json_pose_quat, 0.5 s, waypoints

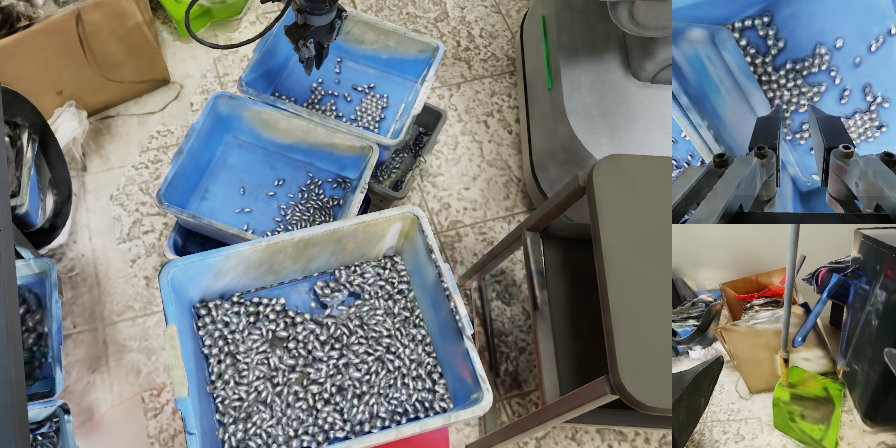R 412 -322 523, 92 27 -28, 28 -96 -2, 101. L 425 133 290, 6 -6 -100, -71 -71 0, 17. Camera 365 824 1121, 1 -46 -89, -100 -6 2
{"right": {"position": [0.412, -0.322, 0.523], "rotation": [0.092, -0.792, -0.107, -0.594], "gripper": 0.101}, "left": {"position": [0.425, 0.133, 0.290], "rotation": [0.015, 0.923, -0.382, 0.039], "gripper": 0.017}}

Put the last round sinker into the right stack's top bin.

{"left": {"position": [0.412, 0.290, 0.430], "rotation": [0.013, 0.923, -0.383, 0.041], "gripper": 0.018}}
